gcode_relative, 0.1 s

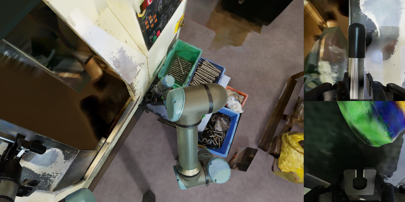R 565 -373 13, 23 25 -94, -73 68 1, 58. L 633 193 663, 76 -25 -60, 14 96 -22, 32. Camera 290 -93 1236, 20 -20 -96, -72 -69 0

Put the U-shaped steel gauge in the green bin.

T1 G91 G1 X-5.2 Y-1.8 Z4.0 A0.0 B0.0 C0.0 S17.9
T2 G91 G1 X0.0 Y0.0 Z0.0 A0.0 B0.0 C0.0 S31.8
